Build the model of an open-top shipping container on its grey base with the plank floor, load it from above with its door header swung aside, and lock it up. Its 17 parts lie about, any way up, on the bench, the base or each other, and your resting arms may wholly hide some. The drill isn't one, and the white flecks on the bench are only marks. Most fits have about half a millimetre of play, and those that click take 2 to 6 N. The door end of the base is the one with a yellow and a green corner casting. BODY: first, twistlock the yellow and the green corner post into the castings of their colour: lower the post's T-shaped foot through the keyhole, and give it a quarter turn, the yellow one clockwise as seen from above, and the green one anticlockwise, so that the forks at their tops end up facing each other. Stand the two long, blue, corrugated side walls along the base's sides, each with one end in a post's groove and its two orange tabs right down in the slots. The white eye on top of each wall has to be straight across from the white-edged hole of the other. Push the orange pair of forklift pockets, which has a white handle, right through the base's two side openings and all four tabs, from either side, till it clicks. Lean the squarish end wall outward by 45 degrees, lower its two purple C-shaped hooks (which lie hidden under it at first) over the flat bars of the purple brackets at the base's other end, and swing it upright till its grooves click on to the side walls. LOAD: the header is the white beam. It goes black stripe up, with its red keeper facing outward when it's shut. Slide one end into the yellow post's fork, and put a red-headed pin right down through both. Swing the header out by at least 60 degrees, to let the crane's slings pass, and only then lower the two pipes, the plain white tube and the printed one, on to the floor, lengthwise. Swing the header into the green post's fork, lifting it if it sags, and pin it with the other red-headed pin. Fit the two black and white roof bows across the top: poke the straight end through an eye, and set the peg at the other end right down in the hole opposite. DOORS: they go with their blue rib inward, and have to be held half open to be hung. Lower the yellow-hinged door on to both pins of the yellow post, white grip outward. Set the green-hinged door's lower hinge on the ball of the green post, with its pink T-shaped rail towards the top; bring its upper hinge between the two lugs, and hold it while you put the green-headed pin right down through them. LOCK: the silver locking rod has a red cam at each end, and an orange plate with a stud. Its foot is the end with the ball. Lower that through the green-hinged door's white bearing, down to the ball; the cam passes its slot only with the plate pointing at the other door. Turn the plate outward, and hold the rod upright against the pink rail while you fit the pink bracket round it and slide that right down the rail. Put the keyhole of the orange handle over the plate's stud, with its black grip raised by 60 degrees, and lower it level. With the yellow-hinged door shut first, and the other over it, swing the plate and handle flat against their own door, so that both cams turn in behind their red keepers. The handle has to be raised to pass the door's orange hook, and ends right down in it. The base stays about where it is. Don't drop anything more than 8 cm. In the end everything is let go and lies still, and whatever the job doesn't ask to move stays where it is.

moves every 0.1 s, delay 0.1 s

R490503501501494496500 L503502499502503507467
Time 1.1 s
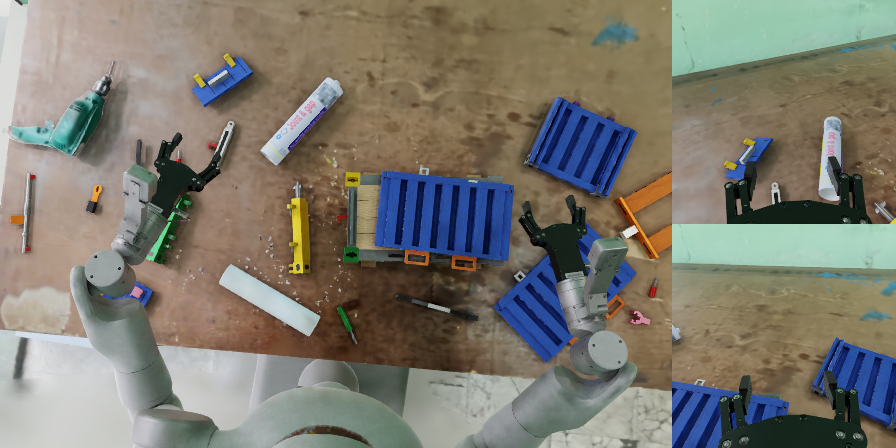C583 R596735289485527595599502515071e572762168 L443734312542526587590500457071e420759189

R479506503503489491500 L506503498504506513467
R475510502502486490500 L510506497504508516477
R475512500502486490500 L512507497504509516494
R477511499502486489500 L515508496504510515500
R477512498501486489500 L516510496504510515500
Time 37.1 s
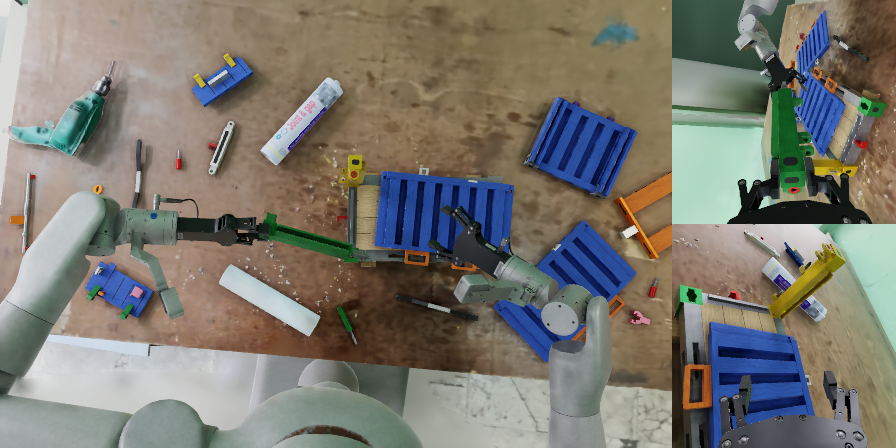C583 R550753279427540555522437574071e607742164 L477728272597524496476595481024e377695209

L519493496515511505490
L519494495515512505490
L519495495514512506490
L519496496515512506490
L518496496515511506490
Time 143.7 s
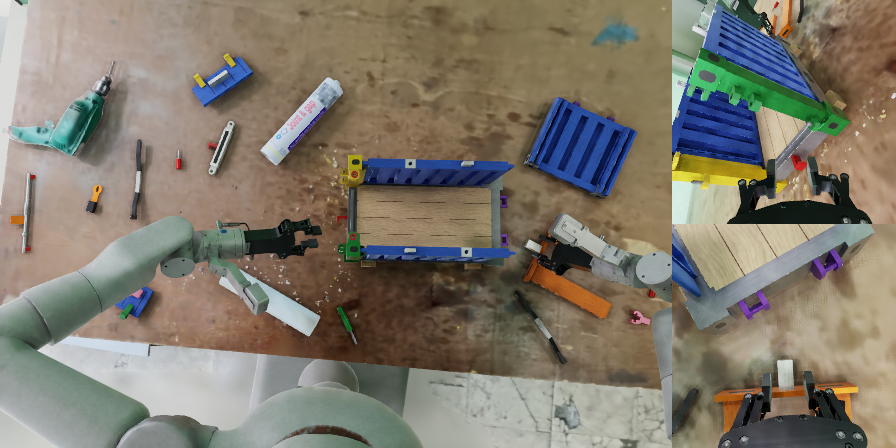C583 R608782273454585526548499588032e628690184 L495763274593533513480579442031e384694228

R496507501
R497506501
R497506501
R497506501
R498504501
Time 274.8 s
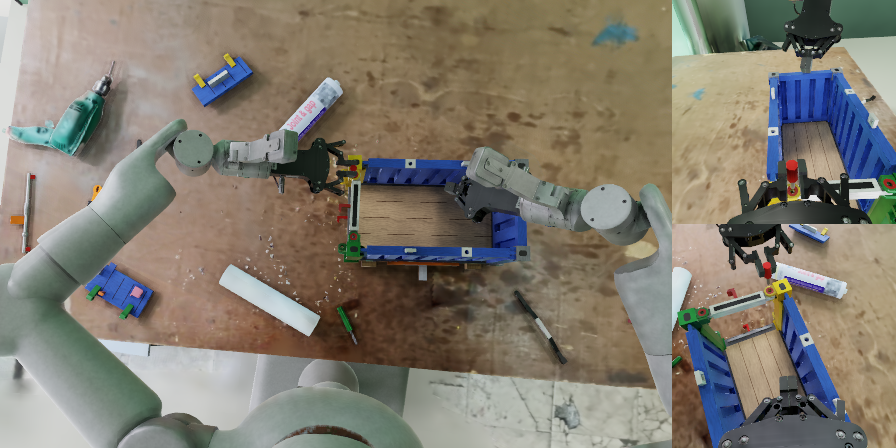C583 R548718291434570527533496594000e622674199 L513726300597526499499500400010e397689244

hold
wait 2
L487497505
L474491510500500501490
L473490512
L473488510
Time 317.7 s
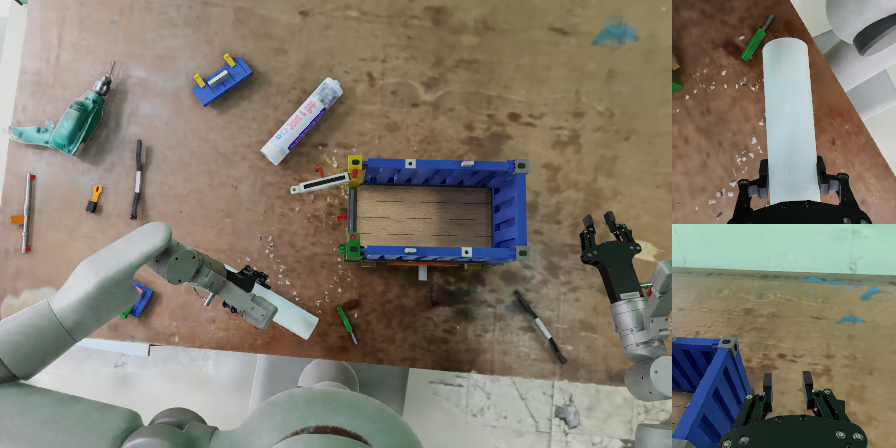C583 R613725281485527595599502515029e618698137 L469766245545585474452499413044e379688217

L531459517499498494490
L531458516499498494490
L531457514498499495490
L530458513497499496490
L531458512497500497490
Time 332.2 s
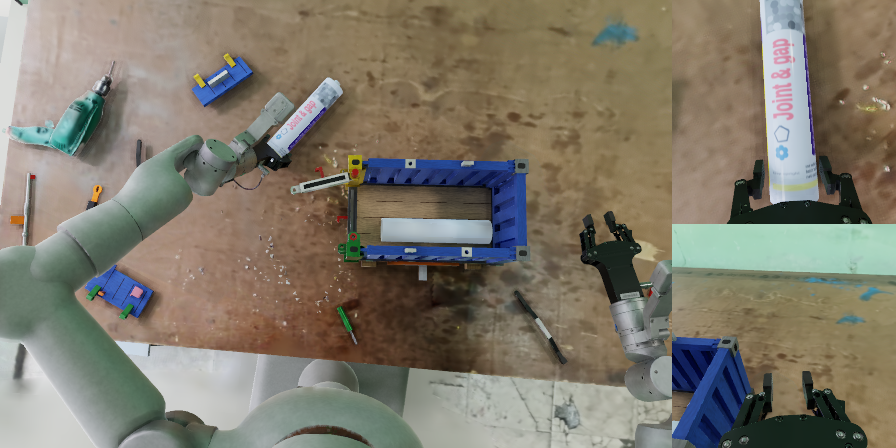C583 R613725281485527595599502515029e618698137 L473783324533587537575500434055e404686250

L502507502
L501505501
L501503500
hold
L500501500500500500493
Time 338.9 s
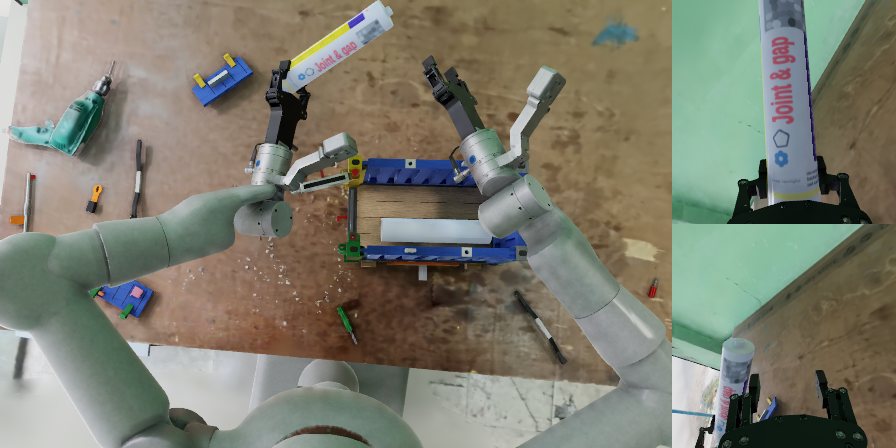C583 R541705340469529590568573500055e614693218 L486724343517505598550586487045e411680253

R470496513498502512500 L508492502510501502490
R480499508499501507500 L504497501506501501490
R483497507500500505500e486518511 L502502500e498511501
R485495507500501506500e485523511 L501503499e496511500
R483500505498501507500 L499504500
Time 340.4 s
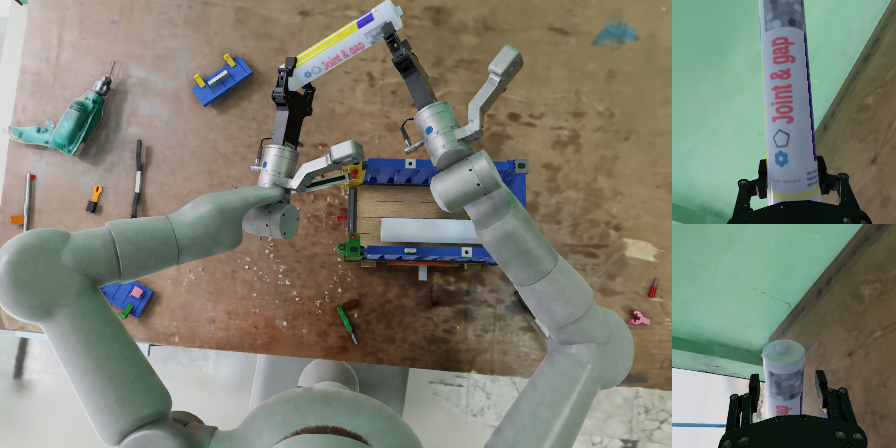C583 R525701348466523591549587496055e598712230 L488721344518496598548587495046e412685255

hold
hold
hold
R491504503501502500500
R484507505501504500500
R478510503501503500500
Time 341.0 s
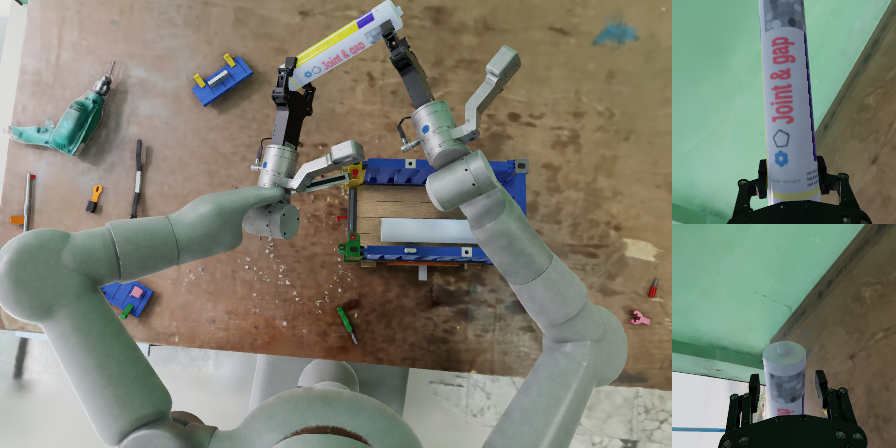C583 R523702349469522593549587495055e596713231 L488721344518496598548588495046e412686255

R487505501
R493504505e491506504
R497503509e490504504
R496503507
R497502506
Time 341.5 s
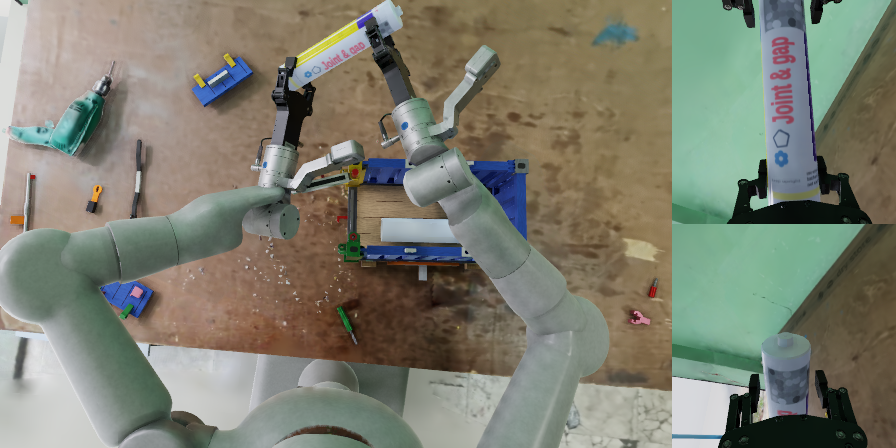C583 R519704351471522593549587495055e591715234 L488721344518496598548588495046e412686255

R498501506
R497501506
R497501505
R497501505
R497501506
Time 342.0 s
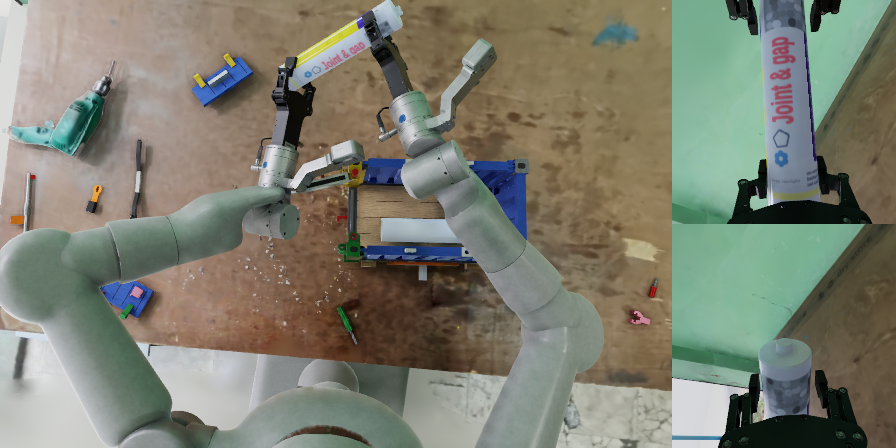C583 R518705354471521593549587495055e589715235 L488721344518496598548588495046e412686255

R497500504
R498500501
hold
hold
hold
R499500500500500500490
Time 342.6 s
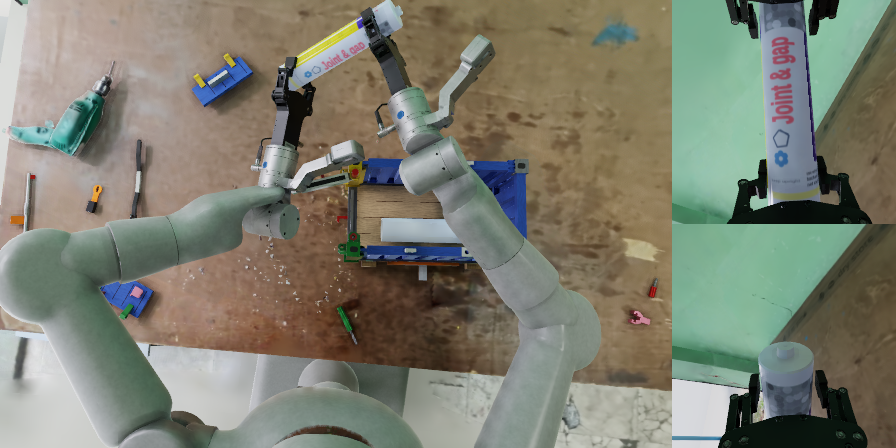C583 R518705355471521593549587495054e588714236 L488721344518496598548588495046e412686255

R499500500500500500490
R500499500500500500493
hold
hold
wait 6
R500500500500500500460
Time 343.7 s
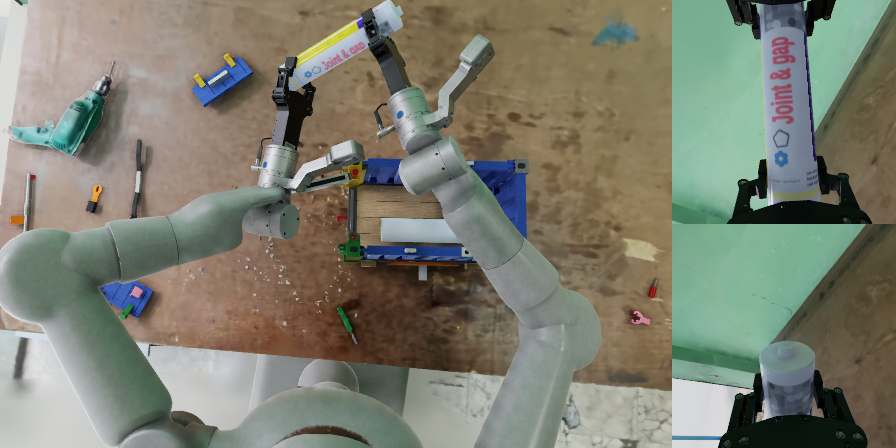C583 R517705355471521593549587495047e588714236 L488721344518496598548588495046e412686255

R500500500500500500460
R500500500500500500460 L500500500500500501514
R500500500500500500460 L500500500500500501510
R500500500500500500460 L500500500500500500508
hold
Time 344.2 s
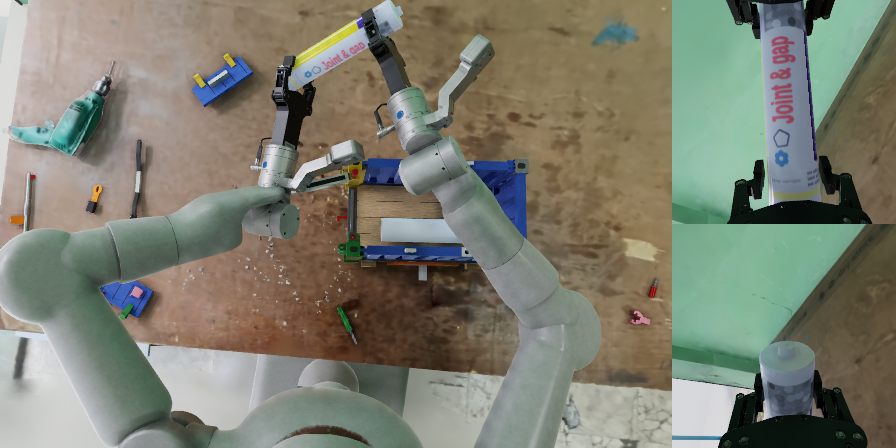C583 R517705355470522593549587495045e588714236 L488721344518496598548588495055e411686255

hold
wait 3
L500501496
L499501493
L497502485
L495502481e488510493
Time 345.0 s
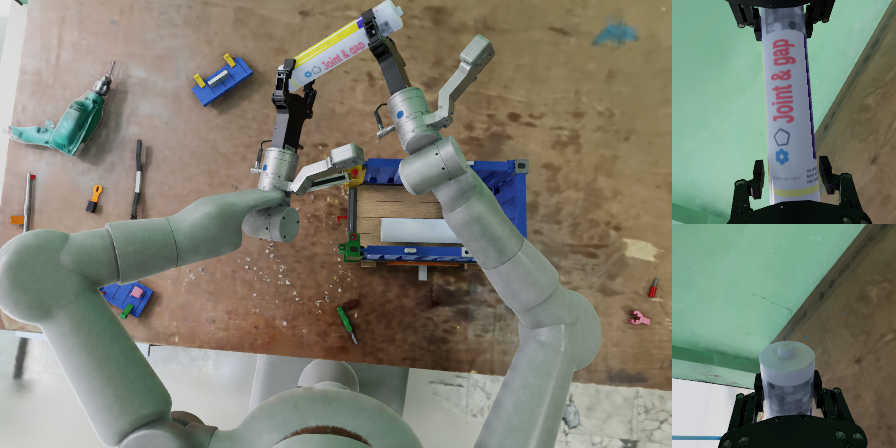C583 R517705355470522593549587495045e588714236 L488721341518495598548588495055e410686254

L497503485e488511494
L497502488
L498500489
L498500490
L498501491
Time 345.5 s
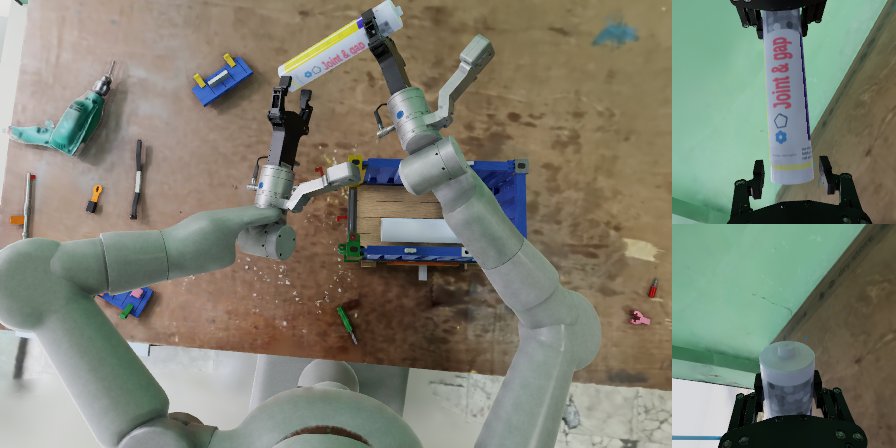C583 R517705355470522593549587495045e588714236 L487722334518496598548588495055e406689252

L498501492e493512495
L498502493e492514495
L498502494
L500501493
L500500495
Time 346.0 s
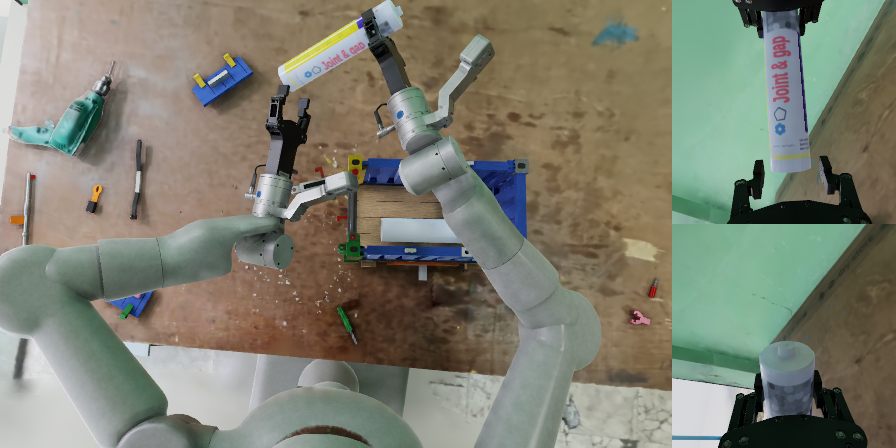C583 R517705355470522593549587495045e588714236 L486722331518496598548588495055e404692250

L499500498
Le497507498
Le498507498
hold
hold
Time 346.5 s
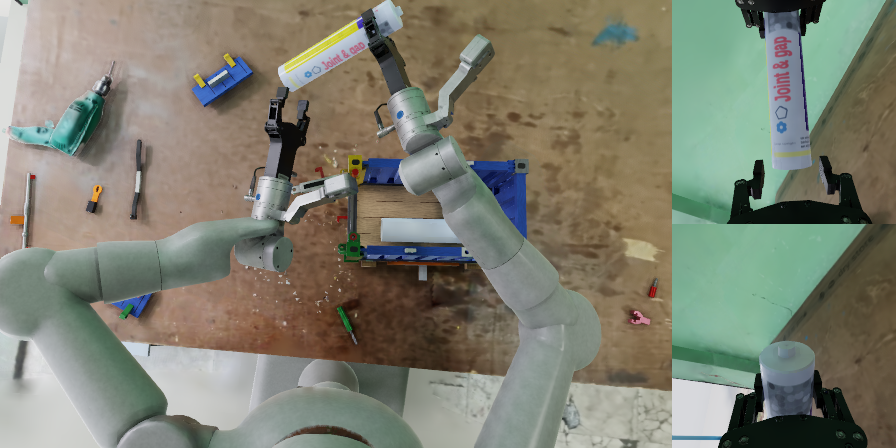C583 R517705355470522593549587495045e588714236 L486722330518496598548588495055e403694249

hold
hold
hold
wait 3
L499496497495499494500
L498492494490498489500
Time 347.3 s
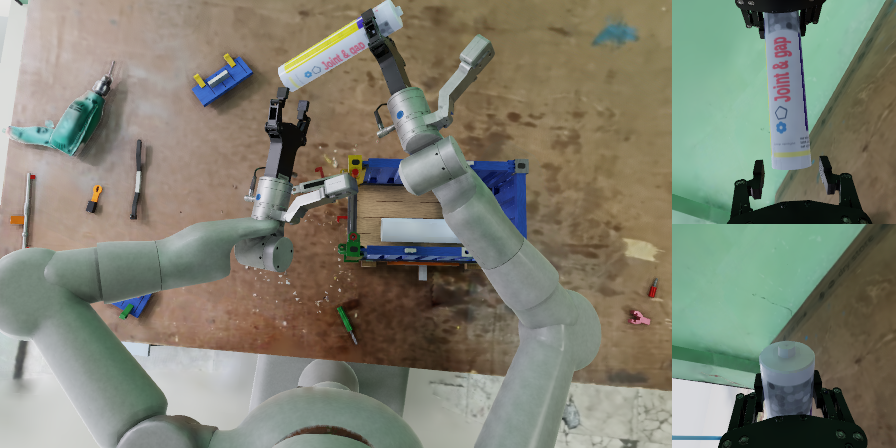C583 R517705355470522593549587495045e588714236 L486722330517499599550586493055e402694248

L498489494489498486500
L497489496489499486500e489503491
R502503499504496495490 L496492498489501486500e486503488
R505506498507493489490 L494496499489501485500
R508508498508491487490 L493497500489502486500
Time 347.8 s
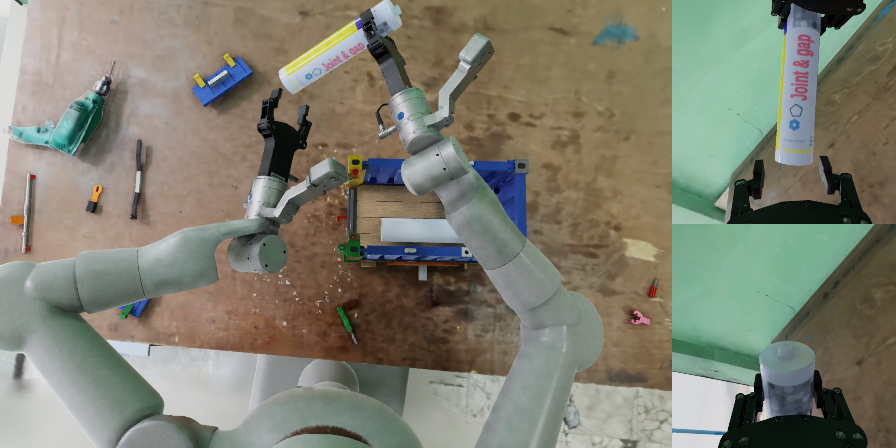C583 R518706355467519592555583503046e590714235 L484719328518515597570567476055e397694243

R507505498508490487490 L493498500489503486500
R508501498508490487490 L491497501490503486500
R508498497507490487490 L491497502491504486500
R509495497507490486490 L489497502491504486500
R510492497507490486490 L485497502492504486500
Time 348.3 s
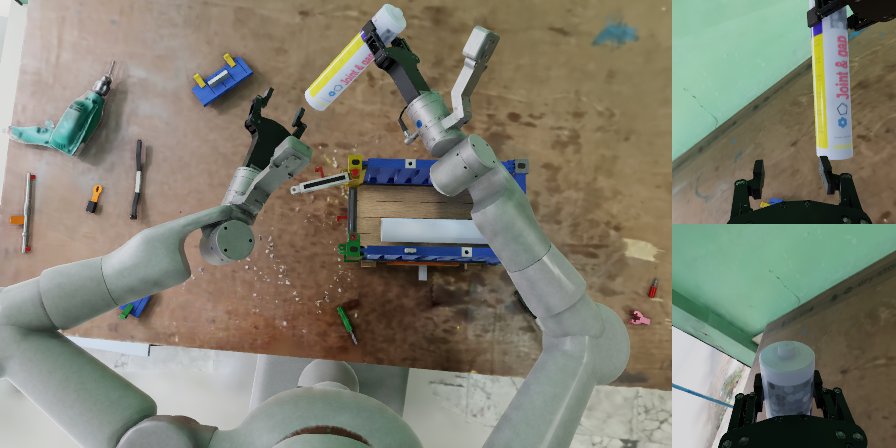C583 R520706353453516587570567526046e598710231 L481720327532528591581541459055e389693234

R511489496506490487490 L483496501494504487500
R511486495505490487490e510487496 L480498501494504488500
R512482493505490486490 L477500499494503488500
R513478492505489487490 L473499499495502488500
R514475490504489486490 L469500497496502489500
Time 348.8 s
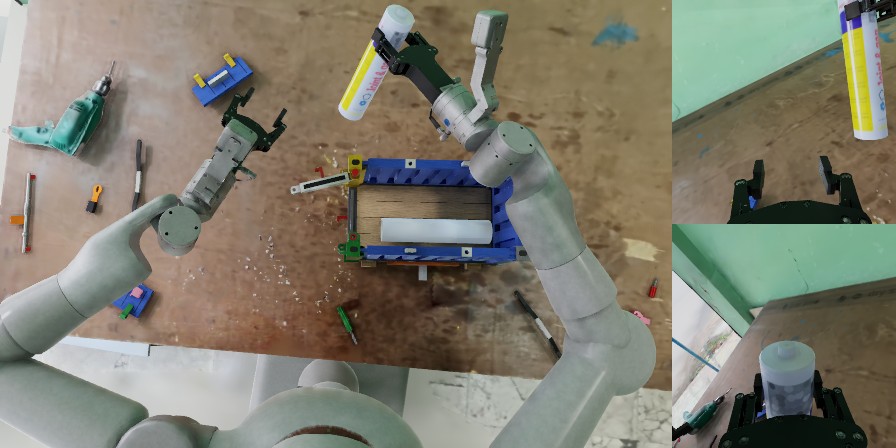C583 R524700349440521577576545547046e603702229 L473719326546528584584517449055e381692220

R515474488503490486490 L464501496497501490500
R512472486503491487490 L461503494498500492500
R511474486503491487490 L461506492498499493500
R508480489502494490490 L470506494498499496500
R507482489501495492490 L470506493498498497500
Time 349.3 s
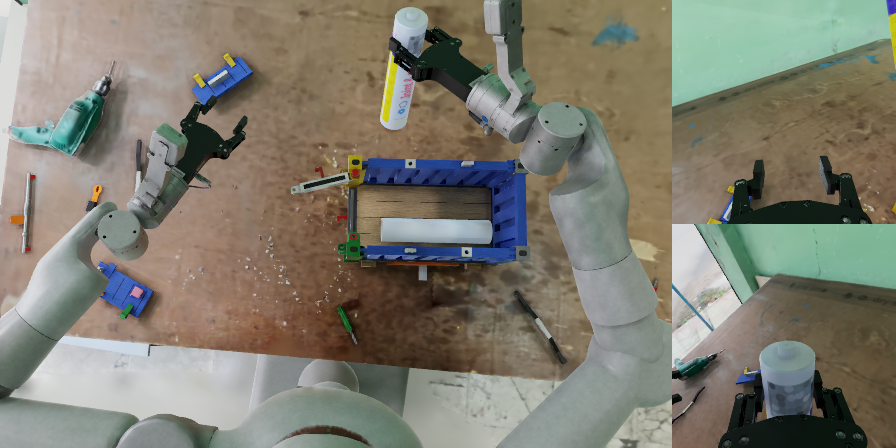C583 R529689342434533568575526560046e606690228 L456719322551524583584504447055e376692204

R504485485500494490490 L467505490498497497500
R505483485501494490490 L464507489498496497500
R502484485501494490490e500484498 L466507488499497498500
R502488484500495489490 L465507487499496499500
R499488483500494490490 L464507487499496500500
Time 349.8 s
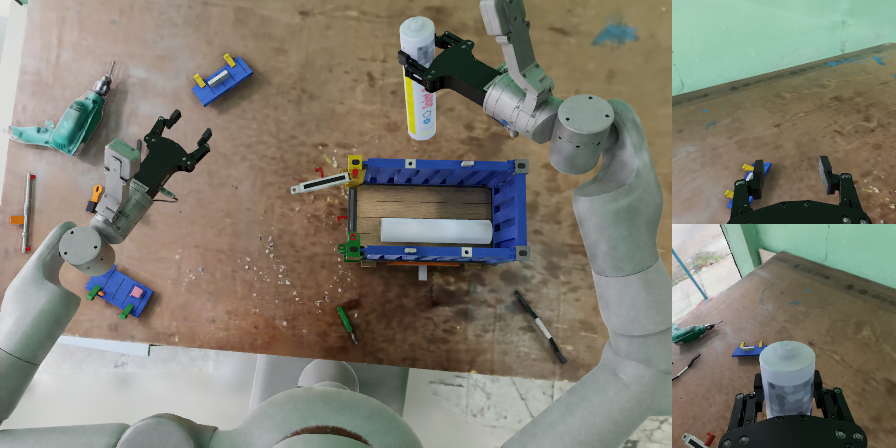C583 R531684334435545560572513568046e606682226 L440721317548524585587500451055e375690191

R497491482500494489490 L466507485498496501500
R497495483499495489490 L465507485498495501500
R495497482499494489490 L466506484499495501500
R494501479498494486490 L480504490499496501500
R494505476498493484490e494470493 L493503497
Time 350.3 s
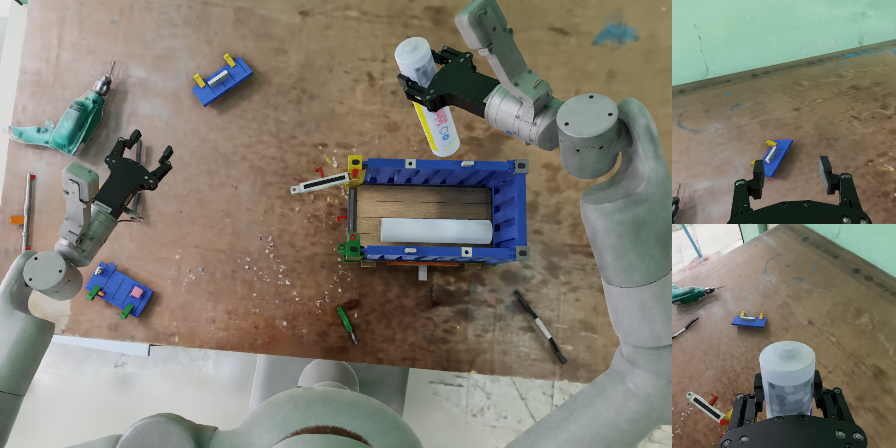C583 R530683325440560552566501575046e605673225 L425724310541526587590500457055e376689179

R492509475498493483490e493469492
R495511477499494482490
R493515477498493482490
R493520478497493482490
R494523479497493482490
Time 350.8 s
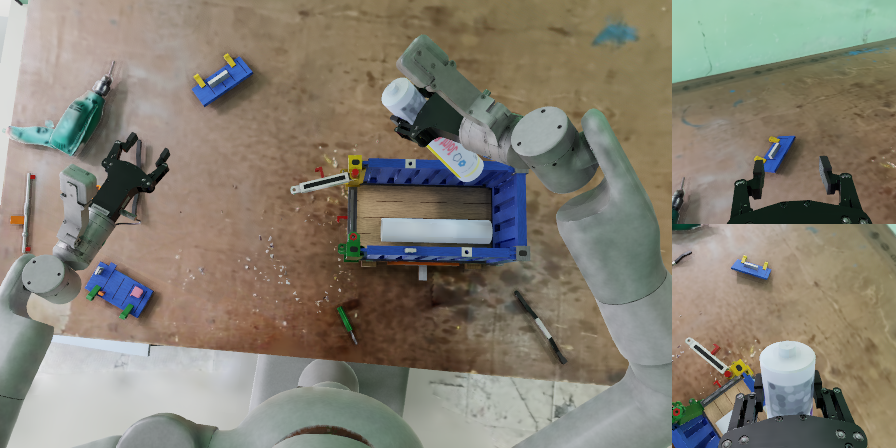C583 R527691313456579543555486582045e601661222 L425724310541527587590500457055e376689178

R494525479498492482490e486475495
R496527479498492483490e486475494
R498527480498493482490
R499528480498492482490
R498530479497491483490
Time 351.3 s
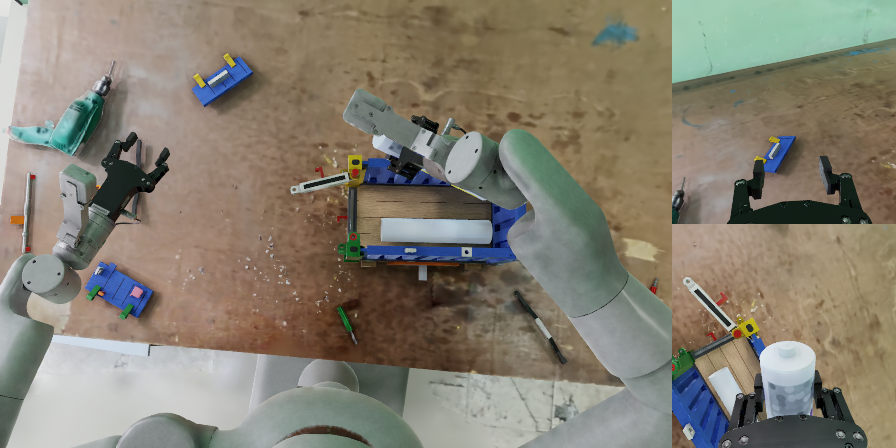C583 R526707302479592534535475590045e594651221 L425724310541527587590500457055e376689178

R499531480497491483490
R499531480498491483490e480483499
R500529481498491485490e481483498
R502523484498492487490
R501519487499494490490
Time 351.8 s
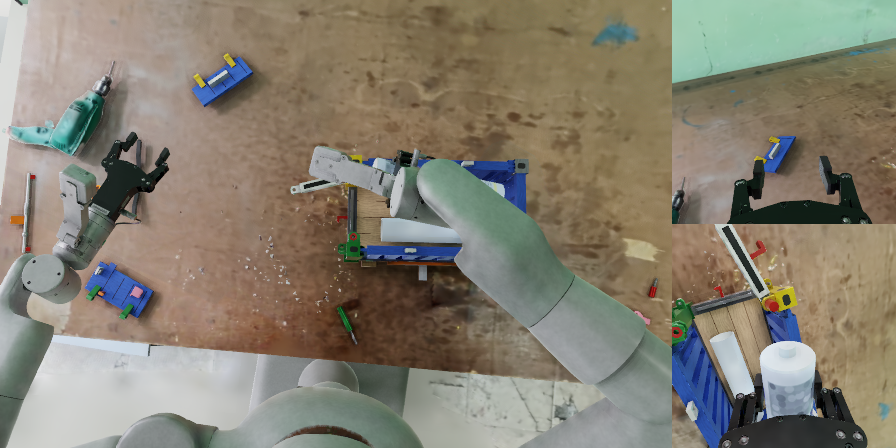C583 R527720294497596529517472594046e587645221 L425724310541527587590500457055e376689178

R500511492499496494490
R501509493499496495490e489491497
R501509494500496495490e488489496
R501509494500497494490
R500508495499497496490
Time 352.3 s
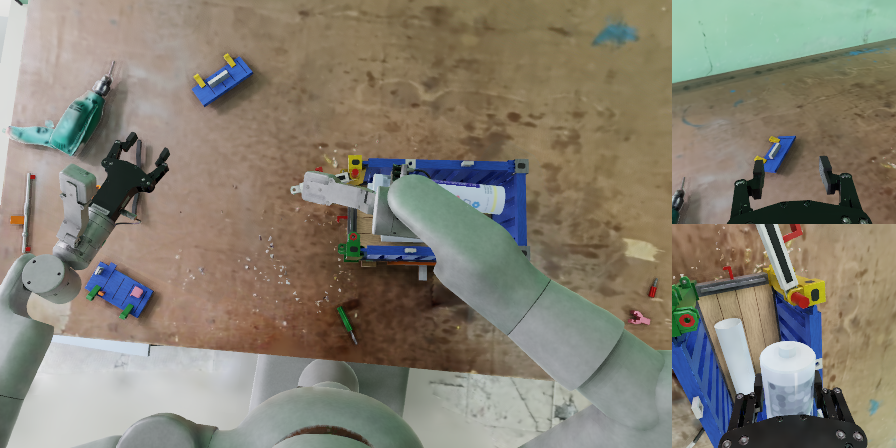C583 R527725290504596528508471595046e583642220 L425724310541527587590500457055e376689178

R501507495499497497490
R501506495499498497490
R500506495500498497490e489491496
R500506496500498496490e488490496
R502504497500498496490
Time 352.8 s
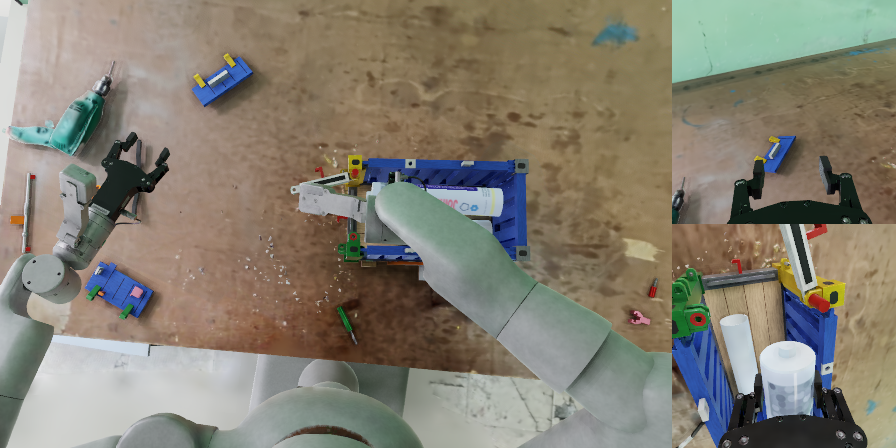C583 R527728288508596528503472596046e580640220 L425724310541527587590500457055e376689178

R501502498
hold
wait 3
R498514500
R496528501502500500490
R495536499
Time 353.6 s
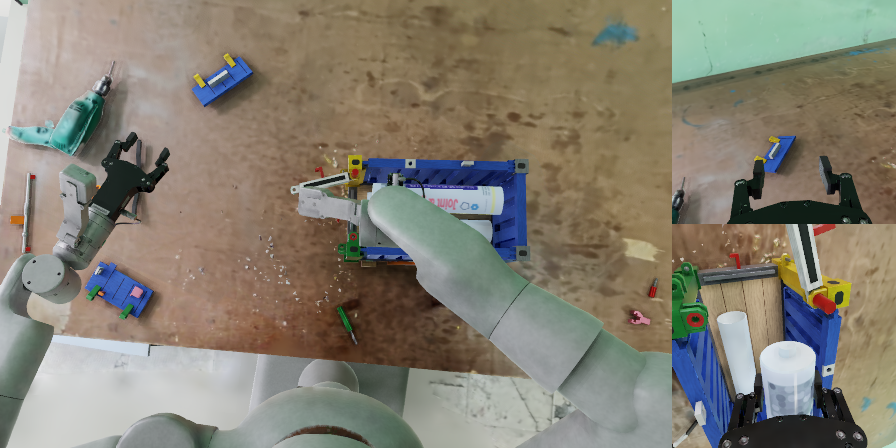C583 R527733289510595530501470595046e578641222 L425724310541527587590500457055e376689178

R495536498
R496535500e493513516
R495536500e490513515
R496535503
R494536504
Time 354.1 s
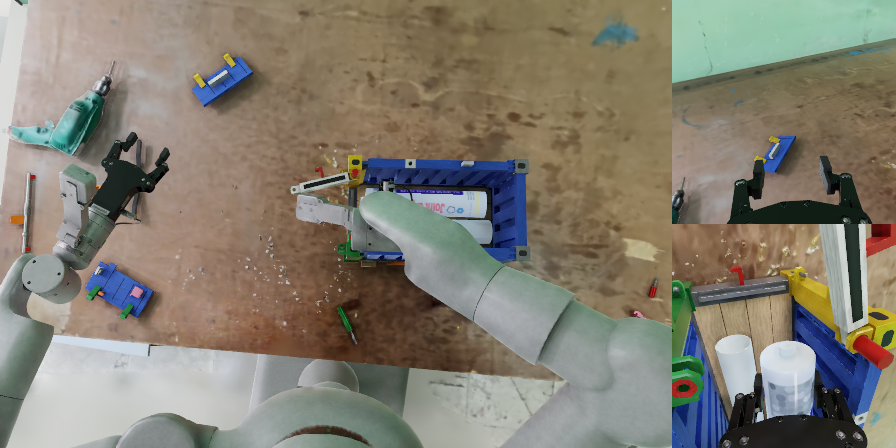C583 R525750290509595530501469595046e577649230 L425724310541527587590500457055e376689178

R494535503
R495531501
R496523500
R497519500
R498516501
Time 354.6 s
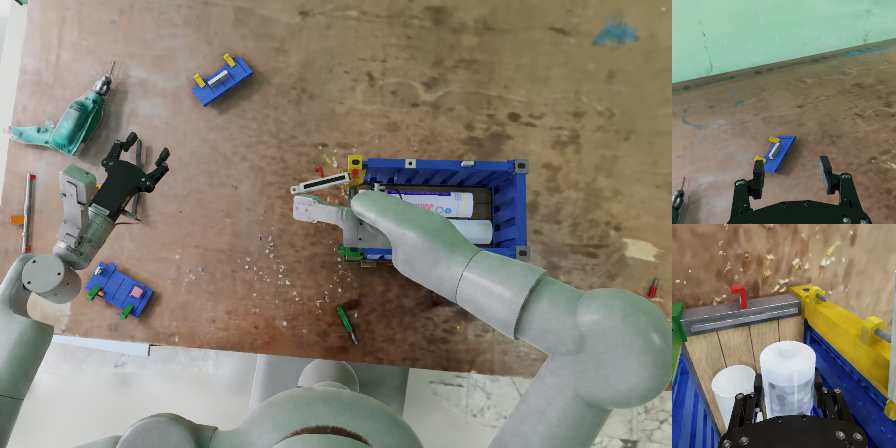C583 R523762292509595530501470595046e574656236 L425724310541527587590500457055e376689178

R498515501e493507505
R498512501e494505504
R499509501
R499508500
R500507500
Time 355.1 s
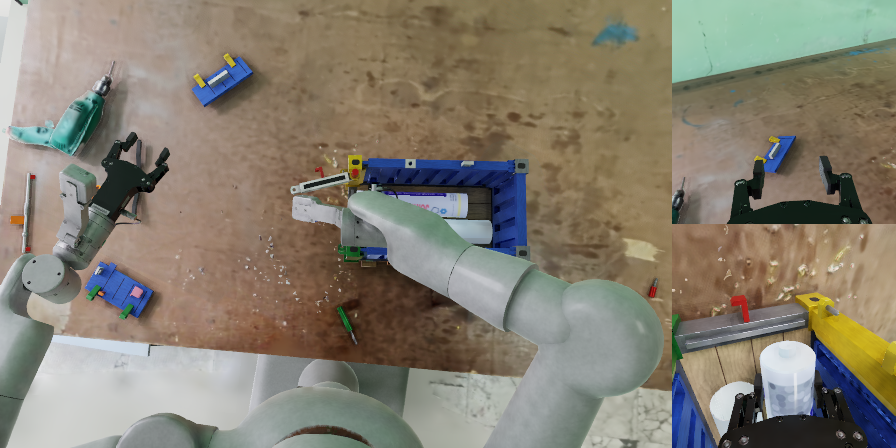C583 R522768292509595530501470595046e572659238 L425724310541527587590500457055e376689178

R500506500
R500506500
R500506500
R500505500
R500503500
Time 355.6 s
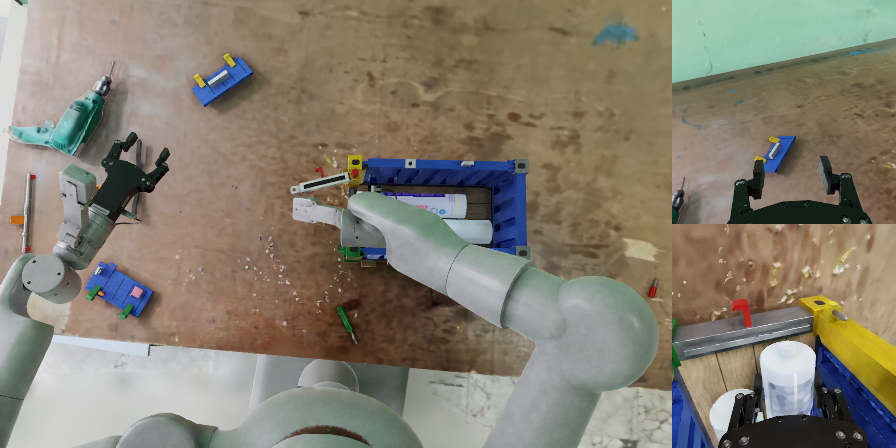C583 R522770292509595529501470596046e572661239 L425724310541527587590500457055e376689178

hold
hold
hold
R503501500 L512504504504505505475
R507500500 L524508508508509511475
R506500500500500500514 L530511508509510513483
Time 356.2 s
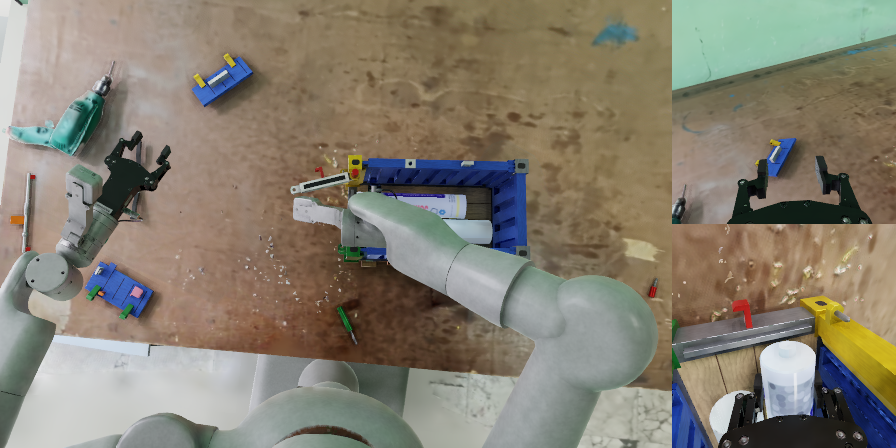C583 R523771292509595529501471596046e572661239 L429725311544525586587510452033e376689182

R503499500500500500510 L529509507509510512500
R501499499500500500509 L527507505509510511500
L525505504510510511500
R499496500 L524503502510510511500
R498493500 L523502501511510511500
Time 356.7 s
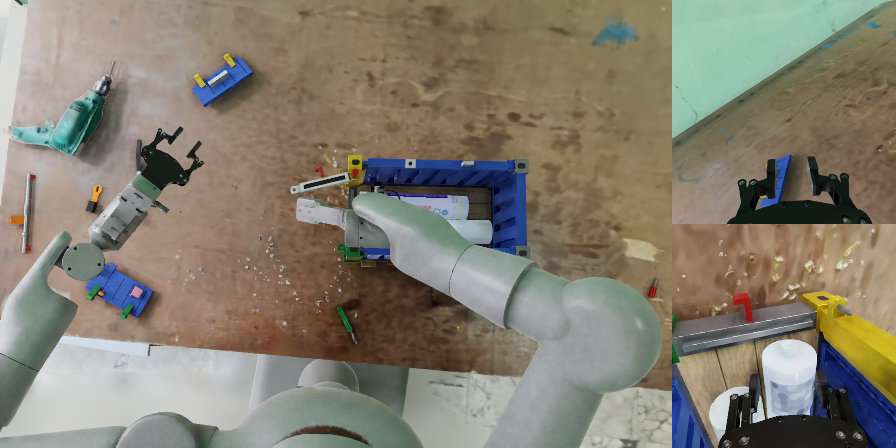C583 R524770292509595529501471596055e573660238 L443728314555520581572537442031e375690192

R499483499 L521501500511510511500
R500475498 L520501498511509511500
R503466498 L519499497512509511500
R504463498 L518499496511510510500
R505461498 L516499496511510510500
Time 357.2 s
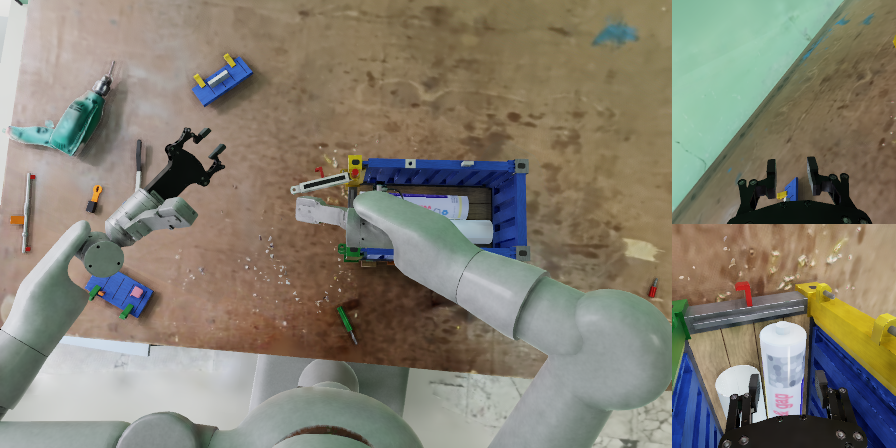C583 R524759290509595528501472596055e575653233 L453728313565516575552563442031e375691198

R506461496 L516499495512509511500
R505461497 L515498495512509510500
R504461498 L514497494512509510500
R503460499 L513497494512509510500
R503460499 L513496494513509510500
